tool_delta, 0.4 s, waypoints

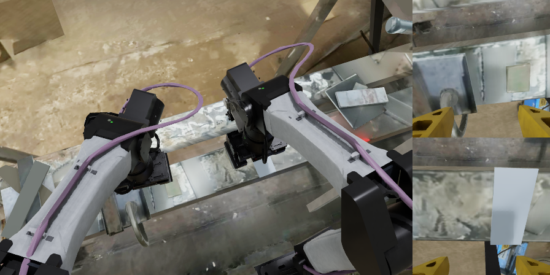R 98 732 262, 1 100 0, 93 -1 36, 53. L -124 724 206, 1 100 3, 97 -1 24, 53. Camera 804, 0 92 38, 100 0 0

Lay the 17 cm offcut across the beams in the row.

R509384489499499505499 L514324482499509539501
